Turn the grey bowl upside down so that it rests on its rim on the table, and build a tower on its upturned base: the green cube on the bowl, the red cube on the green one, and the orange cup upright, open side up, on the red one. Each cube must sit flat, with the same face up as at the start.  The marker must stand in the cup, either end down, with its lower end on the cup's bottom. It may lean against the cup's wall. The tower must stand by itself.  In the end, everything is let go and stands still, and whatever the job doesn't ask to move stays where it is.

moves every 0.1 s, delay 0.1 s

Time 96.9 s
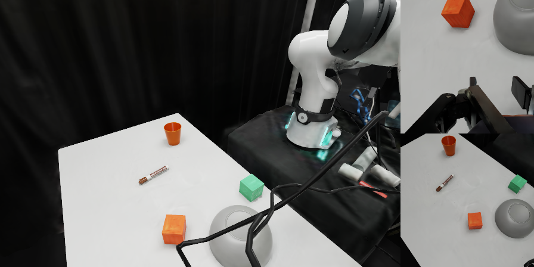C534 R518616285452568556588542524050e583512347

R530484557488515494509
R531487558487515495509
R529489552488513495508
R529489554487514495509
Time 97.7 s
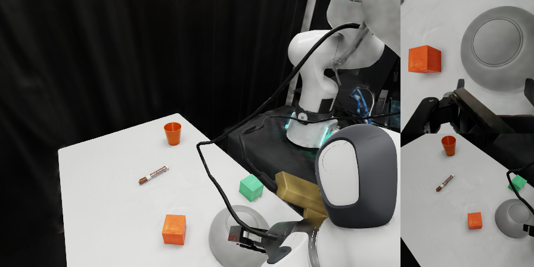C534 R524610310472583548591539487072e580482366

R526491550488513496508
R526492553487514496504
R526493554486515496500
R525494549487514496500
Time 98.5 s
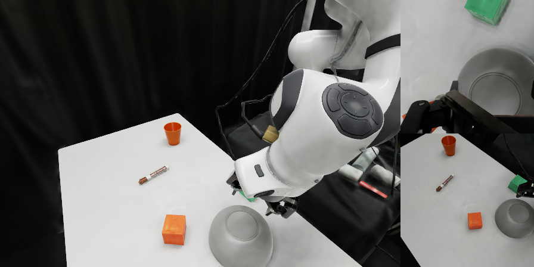C534 R529610335487594533584528454085e582466388

R526499550485515496500
R524499545487514497500
R524502547486514497500
R524504543487514497500
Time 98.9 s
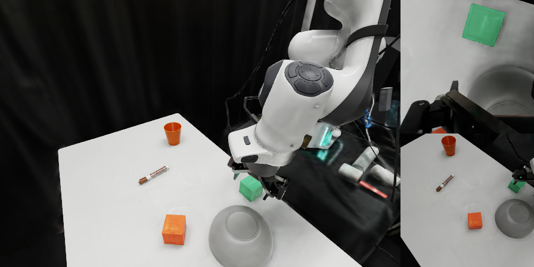C534 R532612348493597522577519439085e583462398

R524505540487513497500
R521501530490509498500
R519503522491508498500
R517504516492507498500
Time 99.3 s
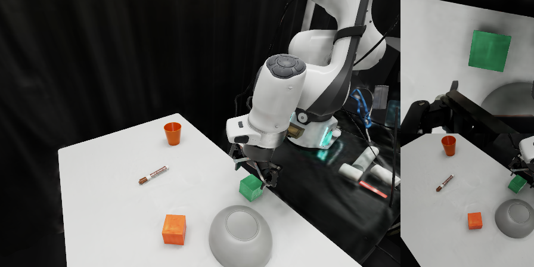C534 R534615358497599513569511429085e584460405

R516506513492506498500
R514506513493504498500
R513506512494503498500
R511505511495502498500
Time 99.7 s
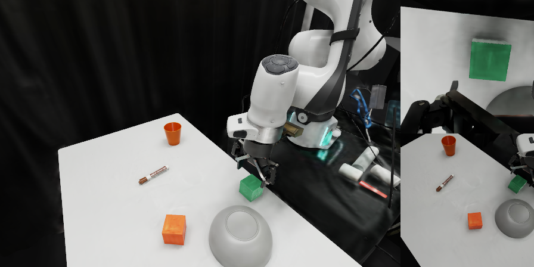C534 R536618361498600507563506423085e584460407

R511506510496502499500
R510506510496502499500
R510507510496502499500
R509506508497501498500
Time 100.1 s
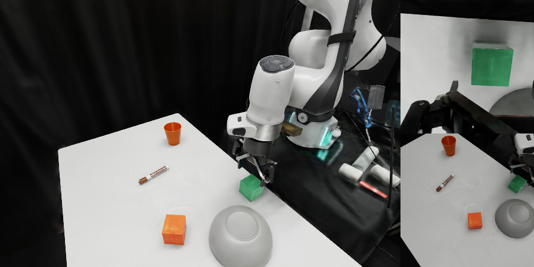C534 R537619363499600503560503420085e583460407

R508505507
R507503505
R507502504
R507501504
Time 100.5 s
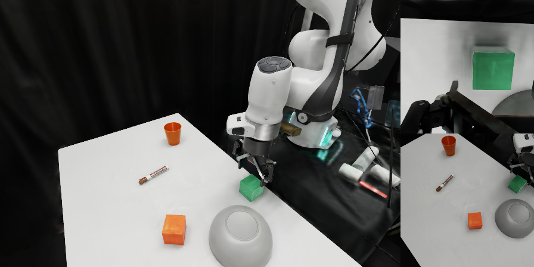C534 R537620364500600502559502419085e583460406

R507501504
R507501503
R506500502
R504499501
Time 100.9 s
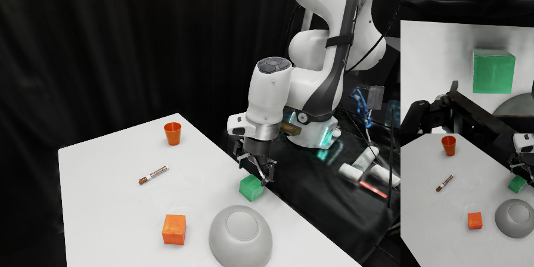C534 R538621365500600501560501420085e583460406

R502498500
R501498499
R501497499
R500498499
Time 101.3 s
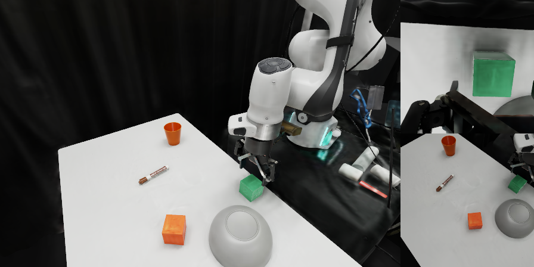C534 R539621365501600501560501420085e583460406

R500498499
R500498499
R500498499
R500498500
R500498500
hold
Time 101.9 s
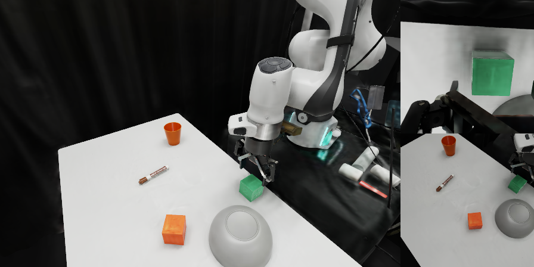C534 R539621365500600501560500420085e583460407

hold
hold
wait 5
R501511500
R502522499500502500500
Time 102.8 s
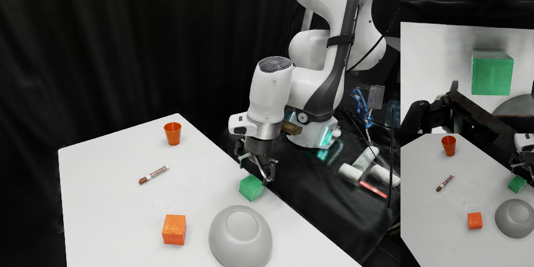C534 R539620365500600501560500420085e583460407

R501531499
R499540499
R497540501
R495537501
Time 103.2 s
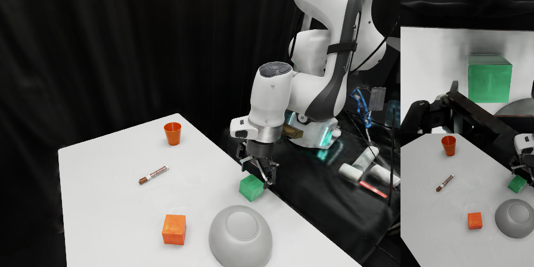C534 R541625365501600499558499419085e581461403

R494529499
R492521496
R492515494
R492511494
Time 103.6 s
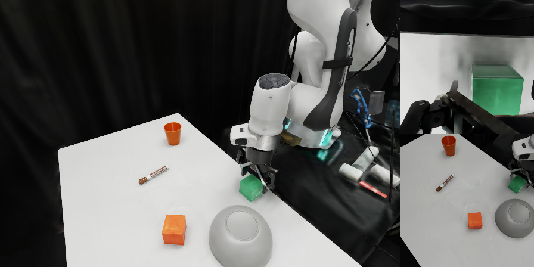C534 R541631366501600500558500419085e576464396

R493510494
R494510495
R495510496501499501460
R497510498501499500460
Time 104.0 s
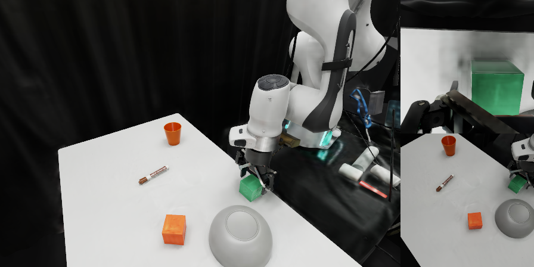C534 R540631365500600500559500419084e575465395

R499507500501500500460
R500504500501500500460
R500500500500500500460
R501499500500500500460
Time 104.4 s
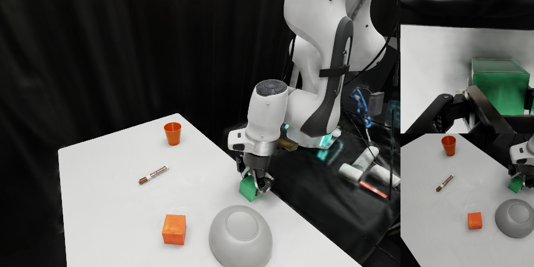C534 R539634365500600501559500419049e573467393

R501499500500500500460
R501499500500500500460
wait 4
R501490500
R501481500500499500490
R499465497500491500490
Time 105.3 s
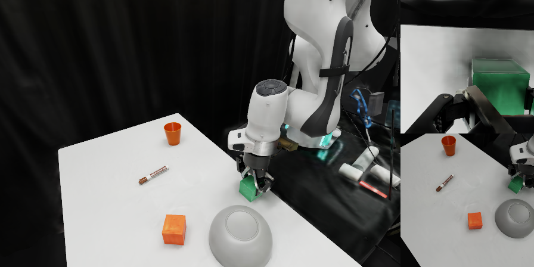C534 R539633365500600501559501419049e574466393

R499449494500484500490
R498438486499479499490
R497432480499476499490
R495436473498475499490
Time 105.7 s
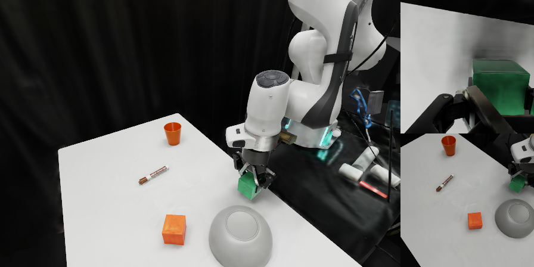C534 R537625361500600502570501429049e579463399

R492443468499474500490
R489456466500475500490
R488467464501476500490
R490477473502482500490
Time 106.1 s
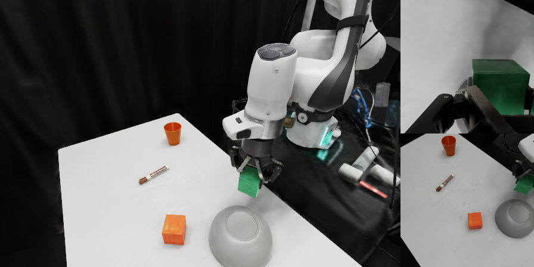C534 R533610350500600499586500449049e586459408

R490484471502482500490
R488489468502481499490
R489493472502484499490
R488497469502485499490
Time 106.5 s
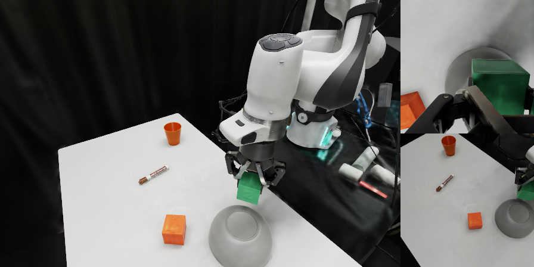C534 R530605340499600499594501467049e586459406

R488500470502485499490
R488500471502485499490
R491499480503490499490
R494504487503493499490
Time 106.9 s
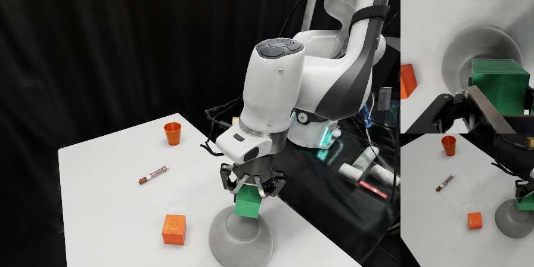C534 R526606331499600499598501482049e583462399

R497507493502495499490
R498509496502495499490
R498508497501496499490
R497506496
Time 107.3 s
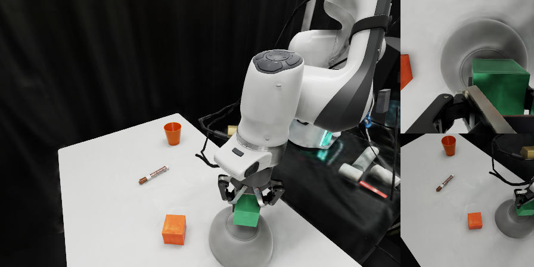C534 R525610328499600501599501489049e581464394

R496504496500498500490
R496503497
R496503497500498500490
R496502497
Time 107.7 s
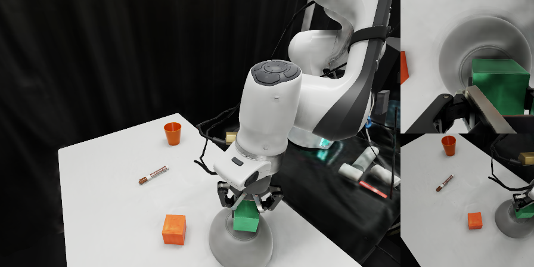C534 R525613326500600501600501491049e579466391

R496499498
R496497500
R496495501
R497494501
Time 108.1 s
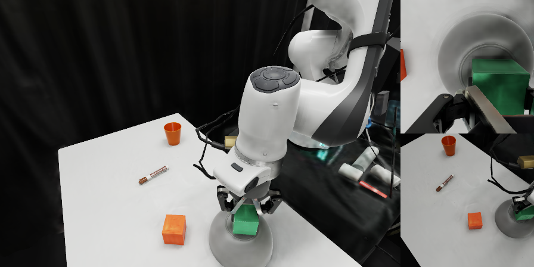C534 R525615326500600501600500493049e578467389

R497493501
R497493502
R498493502
R499494502
R501495502
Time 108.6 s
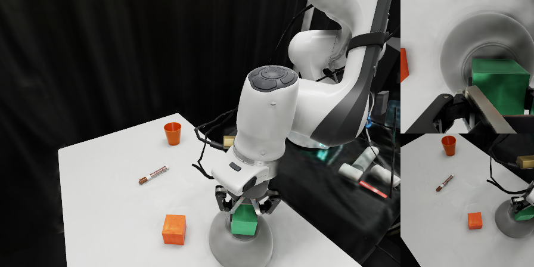C534 R524614325499600501600501492049e578467389

R502495502
R503495502
R503496502
R503497503
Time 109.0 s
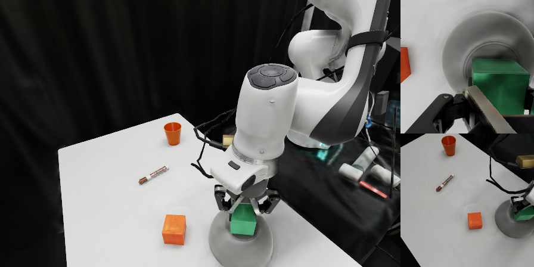C534 R523613325499600501600501492049e578466389

R503499504
R503500504
R502501503
R502501503
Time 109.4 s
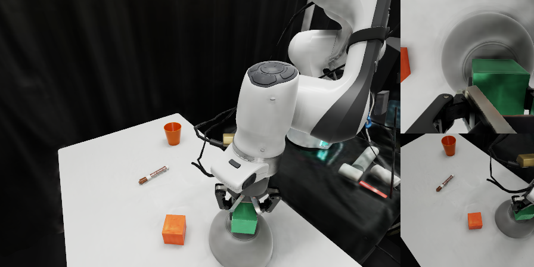C534 R524613325500600501600500492049e579466390

R501501502
hold
hold
hold
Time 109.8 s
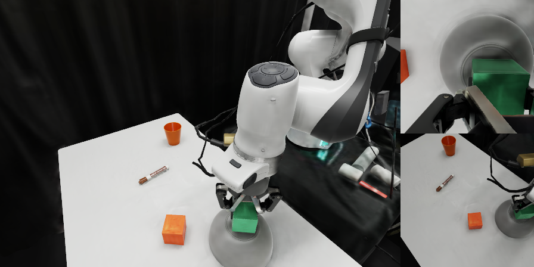C534 R524613326500600501600500492049e579466390

hold
R499506499
R499513499
R499512499
R498511498
R497510497
R496509496
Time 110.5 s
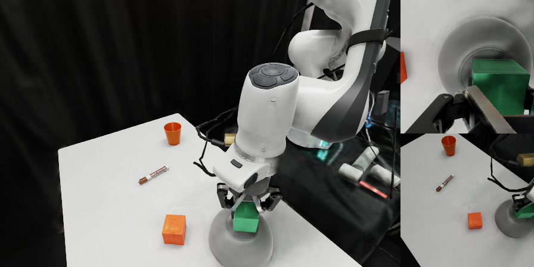C534 R525614327500600501600500492049e579466390

R496509496499499501529
R496509496499499500529
R497507497500500500529
R498504498500500500522
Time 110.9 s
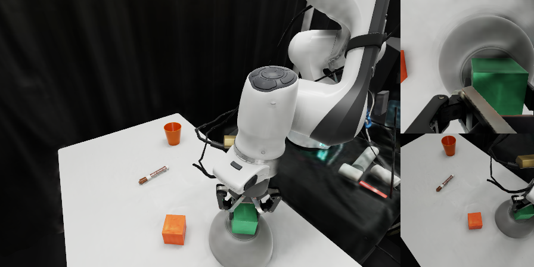C534 R525615327500600501600500493062e578466389

R498501497500501500510
R498499496
R499498496
R499499498
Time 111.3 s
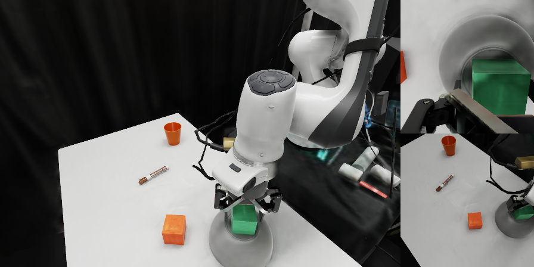C534 R524616326499600500600501493079e578467388

hold
hold
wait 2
R501486500
R501473500
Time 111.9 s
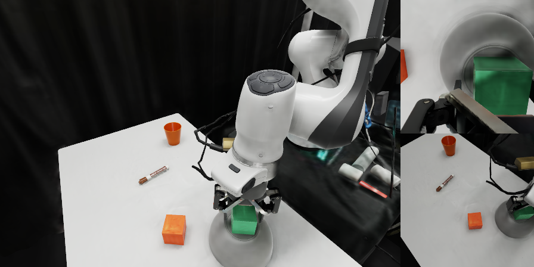C534 R524616326499600500600501493078e578467389

R493455501
R485440504
R471450508
R460466512
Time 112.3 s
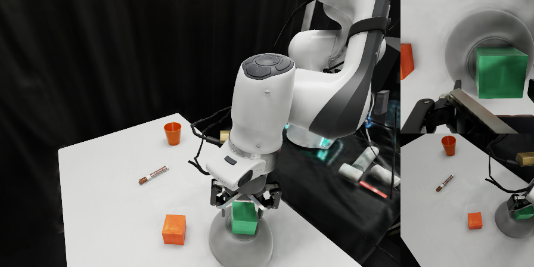C534 R521607324501600500600499492078e579465391

R453486515
R463498513
R463508510502498500507
R462515506502498500507
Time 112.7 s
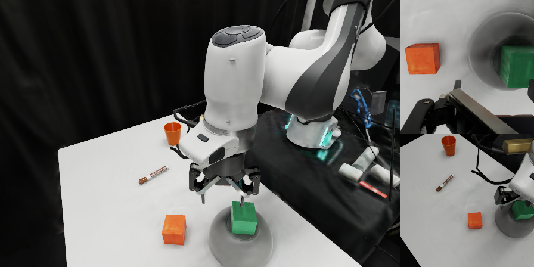C534 R510601327500600499600500491079e578465394

R456518505501498500506
R464516504
R462518504
R461520504
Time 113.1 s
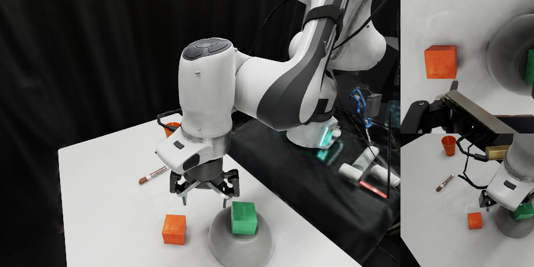C534 R500605328500600500600500492085e572469390

R459521503
R464518503
R470519502
R476518501
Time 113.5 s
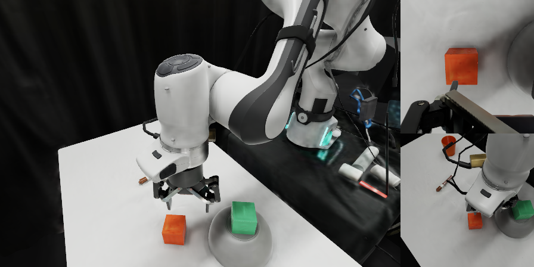C534 R490611329500600501600500492085e566474386

R481517500
R483515500
R485513500
R486510500
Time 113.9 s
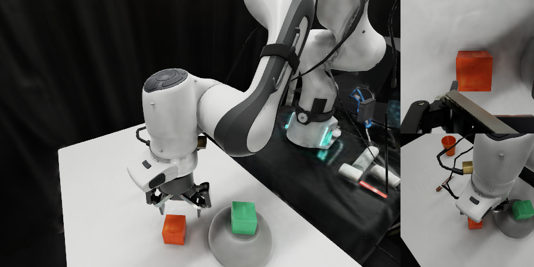C534 R485616329501600502600499492085e562478383

R487508500
R487507500
R488507500
R488508500
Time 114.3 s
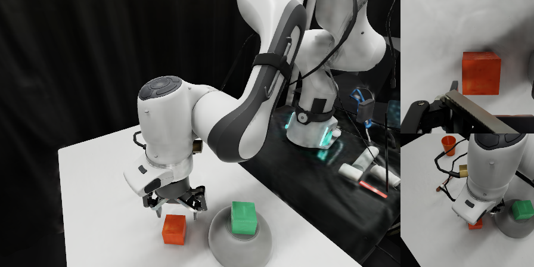C534 R483619329501600502600499492085e560480381

R490506500
R492503500
R493501500
R494500500
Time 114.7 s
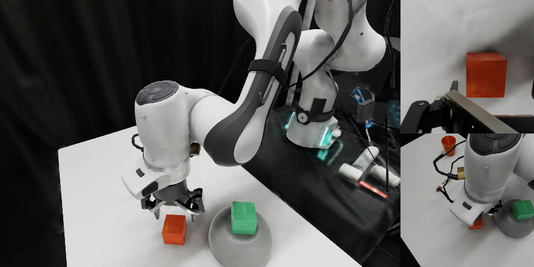C534 R482621329501600502600499492085e559482381

R494499500
R494499500
R495500501
R497500501
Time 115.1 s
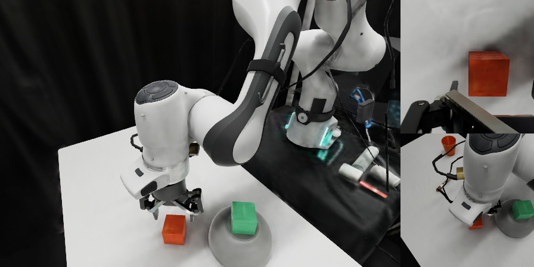C534 R481621329500600501600500493085e558482381

hold
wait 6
R500510500
R500521499
R500530499
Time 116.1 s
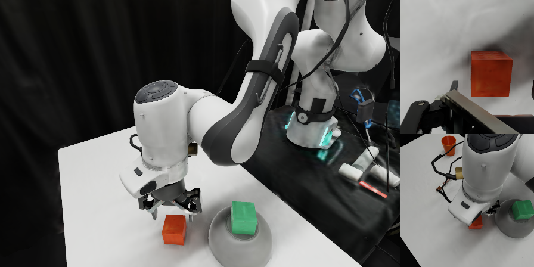C534 R480621329500600500600500493085e558482381

R500535500
R499530500
R497523499
R497512498
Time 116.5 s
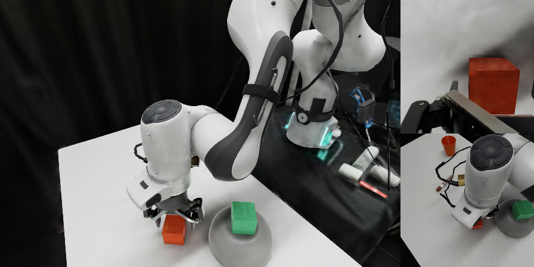C534 R481631330500600501600500493085e555487378

R497505497
R497500497
R498498498
R499498499
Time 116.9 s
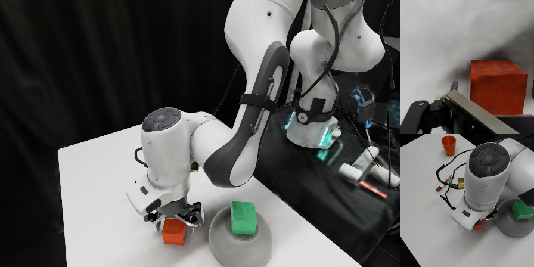C534 R481634329499600501600501493085e554489377

hold
R500499500500500500460
R500499500500500500460
R500499500500500500460
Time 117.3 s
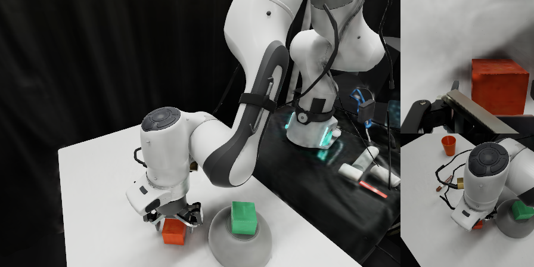C534 R480633329499600500600501493076e554489377

R500499500500500500460
R501499500500500500460
R501500500500500499460
R501500500500500499460
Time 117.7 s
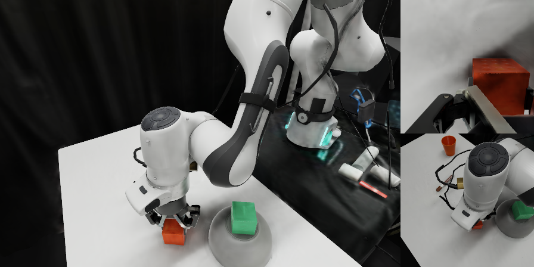C534 R480633329499600500600501493049e554489377

R501500500500500499460
hold
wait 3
R501490500
R501481500
